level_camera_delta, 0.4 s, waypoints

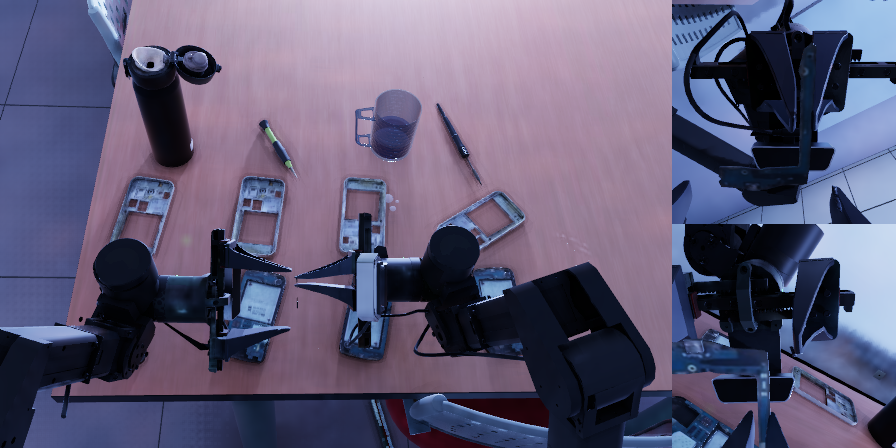R 8 748 364, -100 0 -3, -3 -49 87, 5. L -23 727 326, 100 -2 1, -2 -55 84, 69. Camera 868, 5 86 51, 100 -6 0

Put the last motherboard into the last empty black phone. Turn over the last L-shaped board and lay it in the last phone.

R500500500500500500495 L512499500500500500499
